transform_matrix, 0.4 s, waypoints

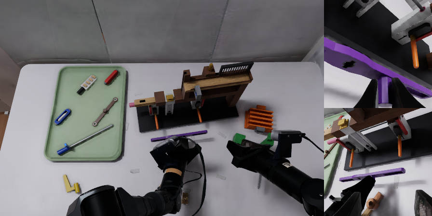R 257 -192 203, 67 47 -57, 18 -85 -49, 47. L 314 -57 59, 87 -25 -43, 16 -68 72, 12. Camera 67 12 864, 41 -1 -91, -1 -100 0
right matrix: 0.721 0.180 0.670 0.257 -0.225 -0.853 0.471 -0.192 0.656 -0.490 -0.574 0.203; gripper: 0.047
left matrix: 0.471 0.156 0.868 0.314 0.687 -0.681 -0.251 -0.057 0.552 0.715 -0.428 0.059; gripper: 0.012

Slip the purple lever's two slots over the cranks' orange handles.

right gripper: 0.048
left matrix: 0.415 0.107 0.903 0.333 0.679 -0.697 -0.230 -0.067 0.606 0.709 -0.362 0.054; gripper: 0.000
